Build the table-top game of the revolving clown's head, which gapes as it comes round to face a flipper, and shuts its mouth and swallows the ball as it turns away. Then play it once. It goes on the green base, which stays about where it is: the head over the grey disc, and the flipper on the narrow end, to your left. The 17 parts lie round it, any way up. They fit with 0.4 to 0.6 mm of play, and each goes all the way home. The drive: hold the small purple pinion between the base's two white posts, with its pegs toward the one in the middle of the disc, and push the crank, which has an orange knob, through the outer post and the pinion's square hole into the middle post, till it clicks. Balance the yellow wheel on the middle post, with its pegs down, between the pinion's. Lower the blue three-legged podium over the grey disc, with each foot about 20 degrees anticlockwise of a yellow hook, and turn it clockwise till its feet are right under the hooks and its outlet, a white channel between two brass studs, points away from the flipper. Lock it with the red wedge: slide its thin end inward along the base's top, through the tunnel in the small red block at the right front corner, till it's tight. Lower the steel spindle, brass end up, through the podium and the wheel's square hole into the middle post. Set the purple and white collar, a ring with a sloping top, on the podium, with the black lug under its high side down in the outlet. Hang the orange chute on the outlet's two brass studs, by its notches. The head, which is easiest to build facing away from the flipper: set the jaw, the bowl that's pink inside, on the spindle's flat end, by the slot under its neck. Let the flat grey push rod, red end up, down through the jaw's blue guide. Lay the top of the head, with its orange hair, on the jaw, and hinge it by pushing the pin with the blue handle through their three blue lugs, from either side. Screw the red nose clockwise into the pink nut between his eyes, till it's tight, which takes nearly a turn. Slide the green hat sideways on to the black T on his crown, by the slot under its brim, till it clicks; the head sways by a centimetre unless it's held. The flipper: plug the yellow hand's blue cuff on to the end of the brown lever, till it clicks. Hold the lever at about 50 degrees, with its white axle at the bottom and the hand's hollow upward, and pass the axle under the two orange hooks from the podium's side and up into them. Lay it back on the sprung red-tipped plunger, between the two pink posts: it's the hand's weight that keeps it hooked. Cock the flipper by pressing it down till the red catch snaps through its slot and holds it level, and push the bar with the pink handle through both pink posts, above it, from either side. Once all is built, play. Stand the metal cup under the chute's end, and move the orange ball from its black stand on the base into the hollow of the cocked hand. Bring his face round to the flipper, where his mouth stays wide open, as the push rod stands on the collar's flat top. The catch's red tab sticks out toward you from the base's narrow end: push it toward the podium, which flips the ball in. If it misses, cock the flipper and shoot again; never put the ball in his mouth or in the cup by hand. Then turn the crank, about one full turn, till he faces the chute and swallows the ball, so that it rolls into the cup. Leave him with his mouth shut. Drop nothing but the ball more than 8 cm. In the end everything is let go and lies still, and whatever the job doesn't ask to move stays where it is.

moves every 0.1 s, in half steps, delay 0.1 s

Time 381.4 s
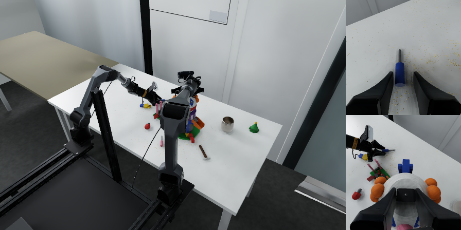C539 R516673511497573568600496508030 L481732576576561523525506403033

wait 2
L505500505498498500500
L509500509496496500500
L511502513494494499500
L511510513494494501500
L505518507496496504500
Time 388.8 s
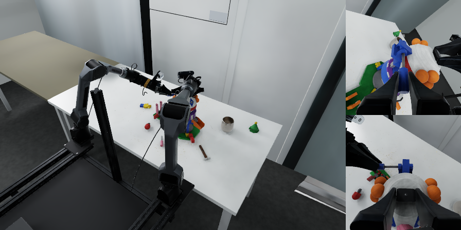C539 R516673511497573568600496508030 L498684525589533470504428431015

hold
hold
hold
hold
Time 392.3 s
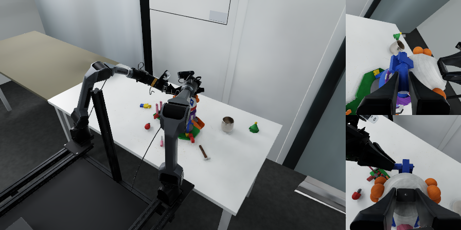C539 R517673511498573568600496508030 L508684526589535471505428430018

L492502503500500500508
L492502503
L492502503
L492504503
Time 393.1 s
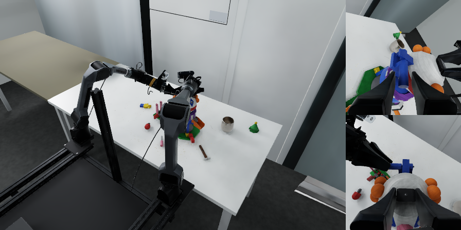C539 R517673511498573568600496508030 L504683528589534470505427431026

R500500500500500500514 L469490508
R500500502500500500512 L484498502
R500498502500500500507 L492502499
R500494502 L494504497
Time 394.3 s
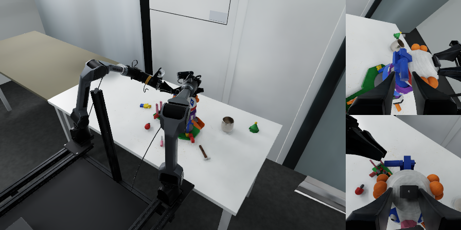C539 R516673509495576565599497510041 L499681529589535470505428431026

R508452497510504497500
R509450495510504497500
R511450495510504497500
R510454497508504497500
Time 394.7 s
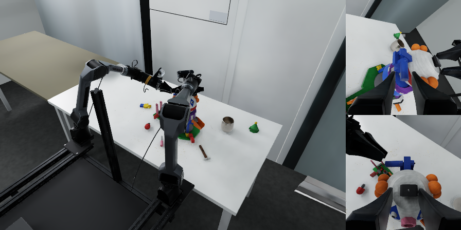C539 R516671508495576565599497510041 L499681529589535470505428431026

R508458499508504497500
R508464499510504499500
R506466499510504499500
R506468501510504499500
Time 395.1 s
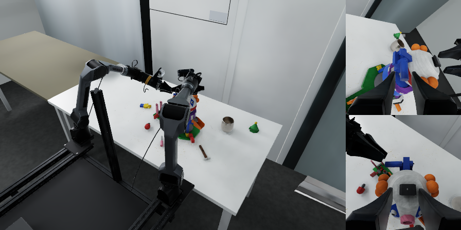C539 R516669508496576565599497510041 L499681529589535470505428431026

R506468501510504499500
R506474503508502499500
R506482503506502499500
R504488504
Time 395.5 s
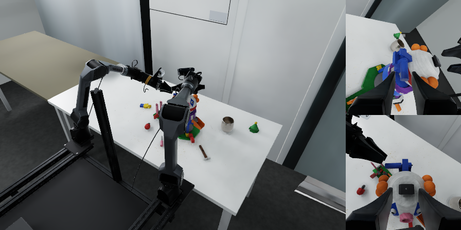C539 R517666507497574567600496509041 L499681529589535470505428431026

R500494504
R500496502
hold
hold
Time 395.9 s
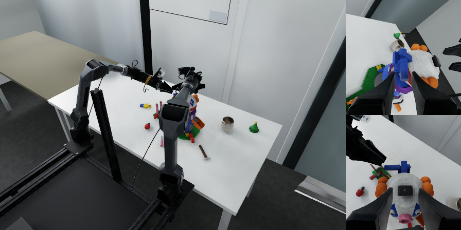C539 R517665508498574568600496508041 L499681529589535470505428431026

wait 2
L491480511502496498500
L483460522504492496500
L489444545509480491500
L499440560514470485500
L510444572516460484500
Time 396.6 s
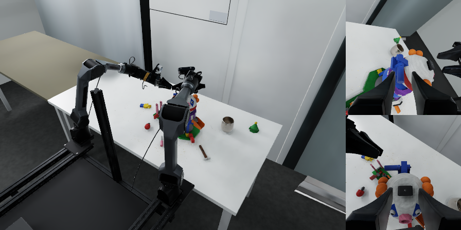C539 R517665508498574568600496508041 L498673533592532477506431428026

L513446578518456484500
L507456581516452488500
L503462581515452492500
L497470576513452495500
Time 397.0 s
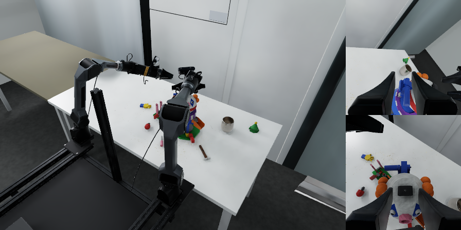C539 R517665508498574568600496508041 L499664547597525505520437425026

L491476574510452497500
L482486572506452501500
L474494569504450504500
L465508560499452512514
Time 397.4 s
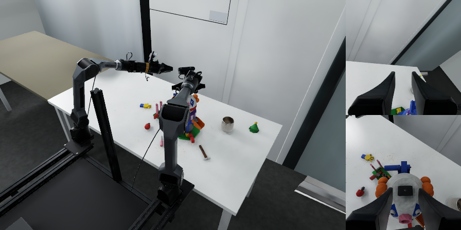C539 R517665508498574568600496508041 L497659559592522531538441429026

L460518554496452516514
L455532543490456521506
L452544533487458525500
L448556518481462528500
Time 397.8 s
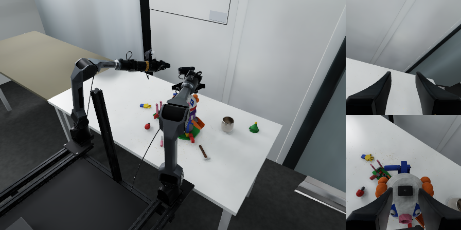C539 R517665508498574568600496508041 L490662567579531552560443444040

L450558510483466528500
L462550500483480524500
L461558485477484527500
L461566475472486531500
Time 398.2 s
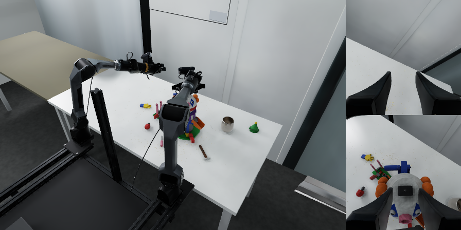C539 R517665508498574568600496508041 L483670568566546559574447459040

L458574461468488535500
L457576453468492535500
L472552463477496525500
L475550455475498523500
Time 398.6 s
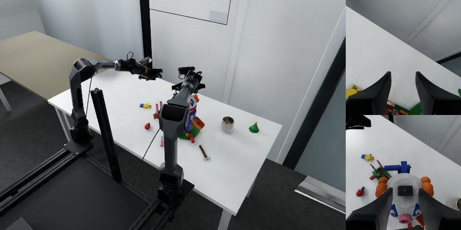C539 R517665508498574568600496508041 L476681562553566554585455473040

L472556446473500525500
L477548453477502522500
L476552445475504523500
L475558437471506525500
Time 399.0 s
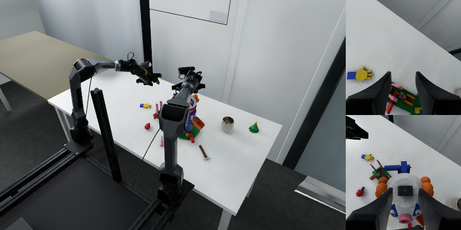C539 R517665508498574568600496508041 L472687556545577545589461478040

L477554441473506521500
L477558437471508523500
L476562431469508525500
L477556437473508523500
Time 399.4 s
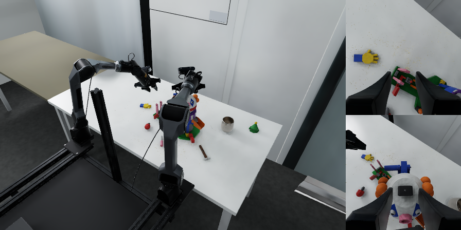C539 R517665508498574568600496508041 L469693546538587532592467481040

L476562433471510523500
L474568427469512525500
L478562433471512523500
L478564429469512523500
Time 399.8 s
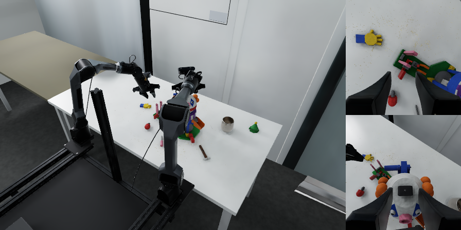C539 R517665508498574568600496508041 L466701537530594518594473480040

L477564425467512524500
L478560429469512523500
L478562431471512521500
L481562435474512517500
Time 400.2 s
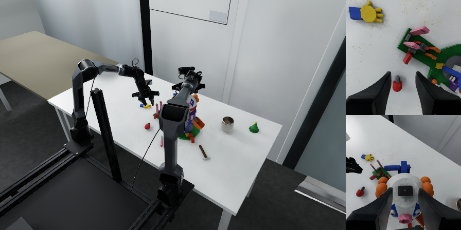C539 R517665508498574568600496508041 L464708527522597503595479479040

L483558440476510515500
L484552448478508514500
L485542458482508512500
L488538468489506511500
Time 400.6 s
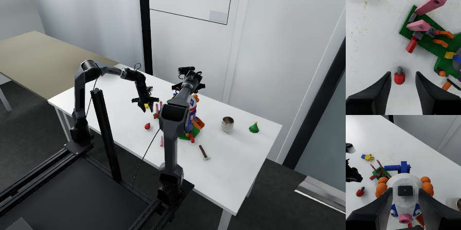C539 R517665508498574568600496508041 L463714521518598493596481478040

L491536475491504509500
L490536479493504507500
L490536481493504507500
L494534481493504505500
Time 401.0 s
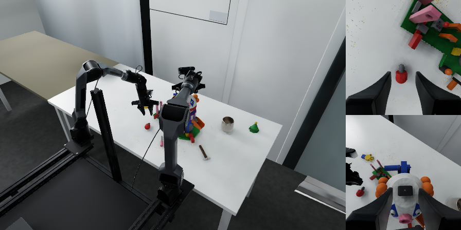C539 R517665508498574568600496508041 L461718519516598491596483477040

L496532483494502503500
L496532483496502504500
L496526485496502504500
L495522487495502505500
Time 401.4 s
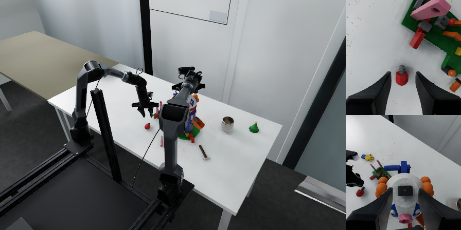C539 R517665508498574568600496508041 L462720518516598490596482477040

L495518487495502505500
L495514487496502504500
L495512487
L495512489
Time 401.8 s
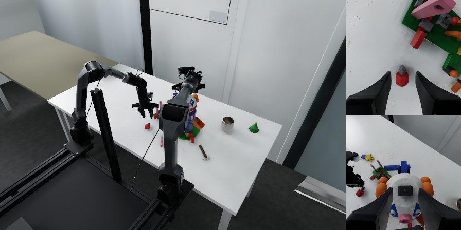C539 R517665508498574568600496508041 L462721517515598490596483477040

L495512491
L495510493
L496506496
hold
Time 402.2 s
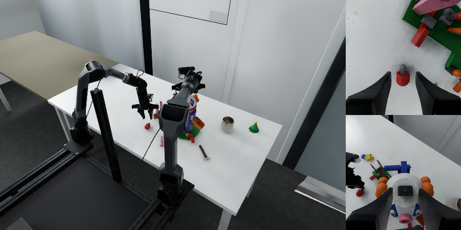C539 R517665508498574568600496508041 L461722516514598488596484477040

hold
hold
L502516496
L505530495500502500500
L507534493
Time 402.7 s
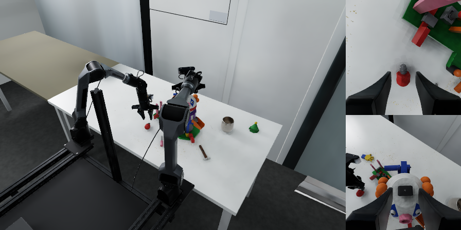C539 R517665508498574568600496508041 L461724516514598488596484476040

L505532495
L504526496
L504520498
L504518498
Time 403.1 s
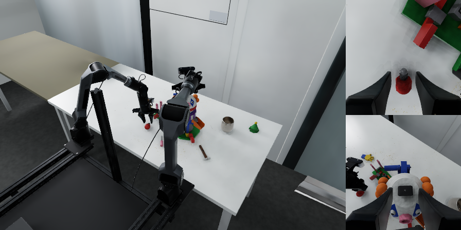C539 R517665508498574568600496508041 L462729515514598488596484476040

L504516498
L504516498
L504516498
L502512498
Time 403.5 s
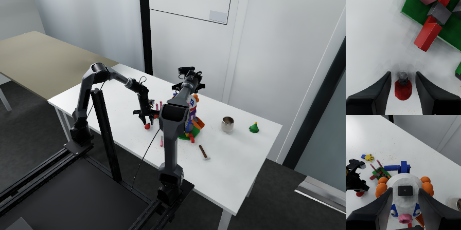C539 R517665508498574568600496508041 L462732514514598488596484476040

L500506500500502500467
L500502500500502500467
L500500500500500500482
L500500500500500500492
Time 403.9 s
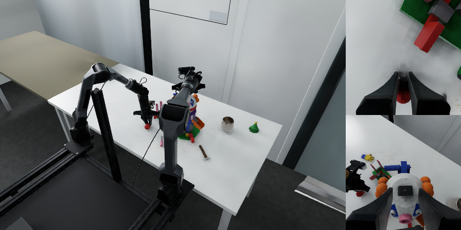C539 R517665508498574568600496508041 L463733514514598488595484475015

L500500500500500500492
L500500500500500500492
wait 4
R501480490 L504476500500498498490
R502460482 L506450501
R510434463508504497500 L522414499501494488490
R522418446517510494500 L541386497504490480490
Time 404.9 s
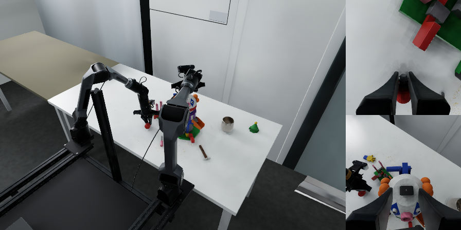C539 R516659506497572569600496509041 L463728514515598487595482476015

R531430445519512490500 L549386496505488474490
R532452451519512490500 L549396494505486474490
R531468461517512490500 L543408493503486476490
R526480471515510490500 L544410489501486474490
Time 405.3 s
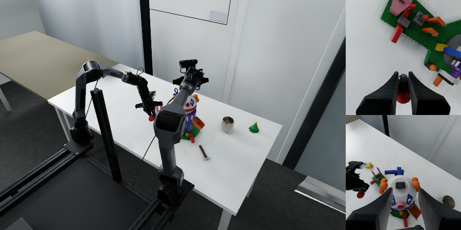C539 R521648497505563577599490501041 L471713513529595492594470481015

R521484476515508492500 L544408489499486472490
R518488480513508493500 L542408487499486472490
R514484480508508499500 L544404487499486470490
R509478477504506502500 L546402487498484468490
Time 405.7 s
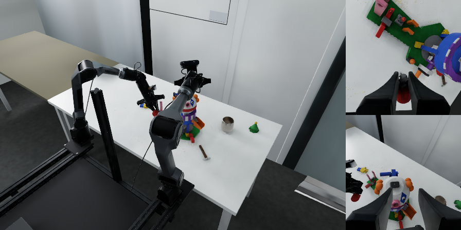C539 R523644493511557582599487496041 L477701510541591494590459488015

R507476475499506506500 L544404487498486468490
R503486472498508518500 L544402485496484465490
R501494472497512526500 L544400481494482465490
R501502476497512526500 L540410483494484467490
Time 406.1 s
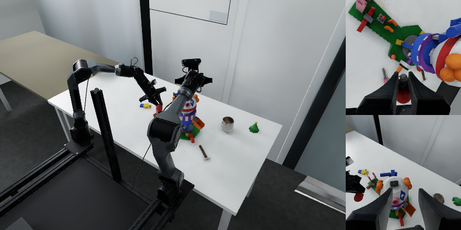C539 R523640489510557581599493492041 L484689507555583495583445496015

R501508478497514530500 L543410481490484467490
R501512478498518536500 L545408479488482464490
R500512484499514528500 L536424484489484471490
R498518484496514532500 L541428481485482470490
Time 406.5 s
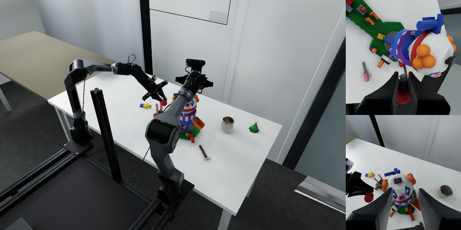C539 R523640486508559581598509484041 L490678504567574496574433507015

R498524482496516536500 L545428477482480468490
R496528479495520542500 L551428474478478465490
R496528479495520544500 L555432474474476465490
R496526479495520544506 L555444476472474466490
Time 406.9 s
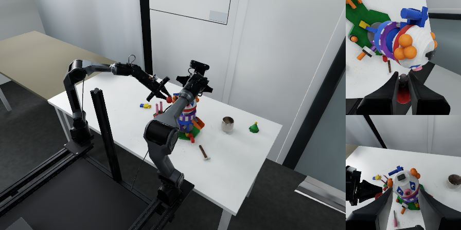C539 R522643483504561579593528474041 L497672499577564496563426523015

R496526481495520544506 L557458476469474468490
R494526481495520546500 L557478478467474472490
R494526481495522546500 L555492480467474476490
R494526483495522546500 L544500485472478483490
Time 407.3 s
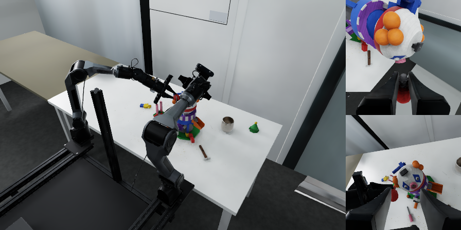C539 R522646480498562578580548463046 L506668495586551498547423544015

R492524483495522544500 L533502490478482485490
R492524485495520544500 L519498496487490490490
R492524485497520544500 L510492499493494493490
R494522485497520544500 L504490502
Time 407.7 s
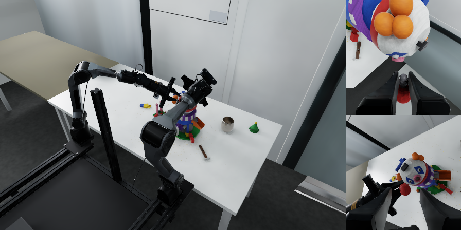C539 R520649477493562578561564454046 L510669493589547499539426555015

R494522485497520544500 L502490502
R491520487495520546500 L502492502
R491520489495520546500 L502492502
R491520489497520546500 L502492502
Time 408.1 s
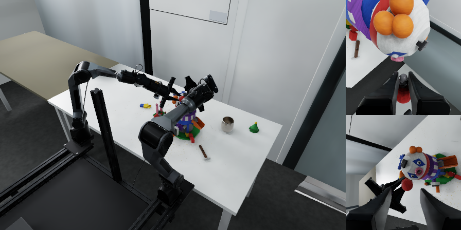C539 R519651475487561578538576447046 L511669493589546499538426556015

R491518489497520544500 L500494502
R489518491497520544500 L500494500
R489516493497520546500 L500494500
R491516495497520546500 L500496500
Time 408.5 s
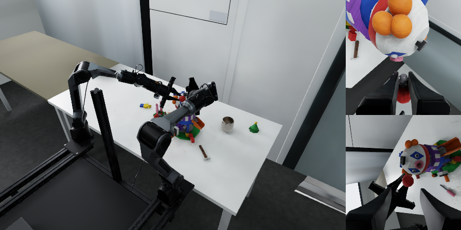C539 R517653474483558580513581443046 L511669493589546500538426555015

R491518495497518546500
R490518497497518546500
R488518499497518546500
R487520507497518544500
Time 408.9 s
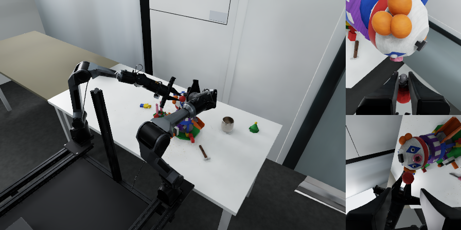C539 R516655474478554581487581442046 L511669493589546500538426555015

R484522512497518544500
R491518511499512530500
R494518513500508518500
R496518516499504510500
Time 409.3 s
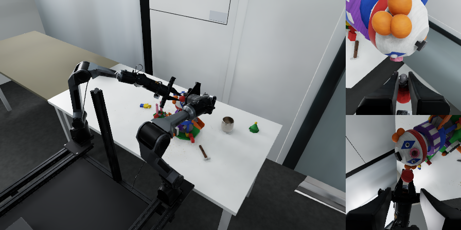C539 R514656475475550583469577444046 L511669493589546500538426555015

R496520518497504508500
R496522518497502508500
R496524518497502508500
R498526518495502507500
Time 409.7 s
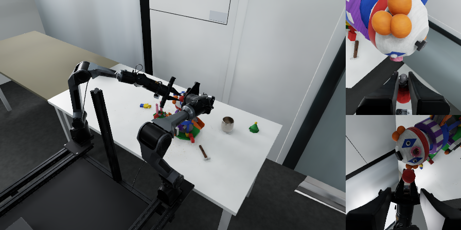C539 R513657478475549583467577445046 L511669493589546500538426555015

R498524514495502505500
R501522508495502505500
R502520504497502506500
R502518504497502506500
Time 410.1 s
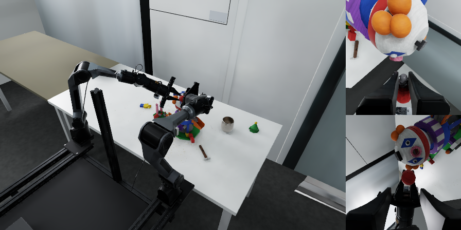C539 R512658479476549583466576445046 L511669493589546500538426555015

R502516504
R502516504
R502512502
R502508500
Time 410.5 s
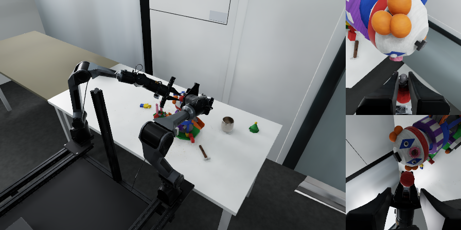C539 R512660479475550583464575444046 L511669493589546500538426555015

hold
hold
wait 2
R496510518498496500500
R493520529498492502500
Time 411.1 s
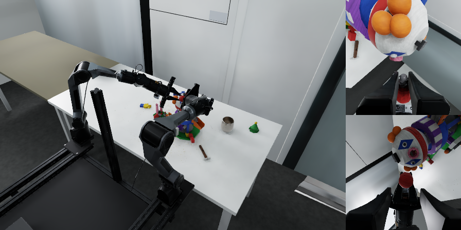C539 R512661480474550583464574444046 L511669493589546500538426555015

R494518532500494502500
R495510530
R495504528
R497502526
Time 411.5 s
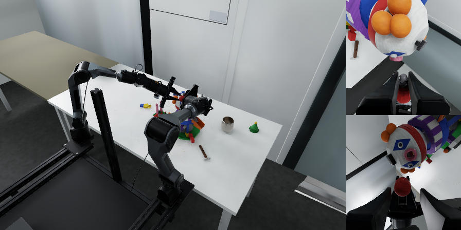C539 R510665485471551581465573442046 L511669493589546500538426555015

R497502522
R500500516
R500498514
R498498516
